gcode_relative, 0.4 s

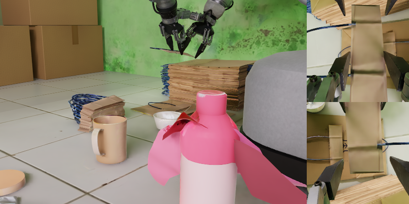R 486 -66 220, 21 44 -87, 96 7 27, 67. L 476 9 235, 26 -49 -83, -96 -8 -25, 47. Camera -418 817 325, 77 -60 -23, -62 -79 0

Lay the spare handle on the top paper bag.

T1 G91 G1 X-0.2 Y0.0 Z0.0 A0.0 B0.1 C-0.1 S31.8
T2 G91 G1 X-0.4 Y0.1 Z-0.3 A0.0 B0.0 C0.0 S32.1
